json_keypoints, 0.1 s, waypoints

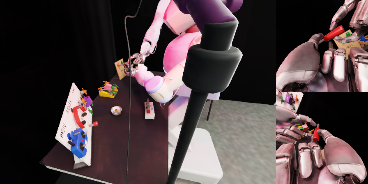R 466 -180 224, 67 74 -3, 15 -9 99, 17, tips -49 -76 197, -46 -102 197, -28 -75 101, -8 -76 93, 11 -84 84. L 487 -155 217, 53 -68 51, 23 -46 -86, 33, tips -49 74 196, -47 116 195, -28 79 96, -7 80 91, 13 87 82. Camera 236 816 597, 12 -82 -55, -99 -15 0
{"right": {"points": [386.0, -269.3, 228.1, 463.6, -178.5, 205.9, 469.1, -181.9, 242.8], "thumb": [-48.6, -75.8, 196.8], "index": [-46.1, -102.1, 197.4], "middle": [-28.2, -74.5, 100.8], "ring": [-8.4, -76.0, 92.9], "little": [11.3, -83.9, 83.7]}, "left": {"points": [424.1, -73.3, 155.5, 493.3, -167.4, 193.7, 481.1, -142.6, 239.5], "thumb": [-49.3, 73.7, 195.7], "index": [-47.3, 116.1, 194.9], "middle": [-27.7, 78.8, 96.3], "ring": [-6.8, 80.2, 90.7], "little": [12.5, 86.6, 82.2]}}

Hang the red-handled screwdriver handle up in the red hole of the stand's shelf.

{"right": {"points": [394.7, -284.7, 234.3, 465.5, -189.8, 209.7, 470.1, -190.4, 238.9], "thumb": [-49.0, -75.2, 197.0], "middle": [-28.1, -74.5, 100.9]}, "left": {"points": [414.3, -58.3, 143.4, 483.3, -153.4, 180.6, 470.5, -127.3, 228.7], "thumb": [-49.0, 74.1, 195.6], "index": [-47.1, 115.6, 194.7]}}
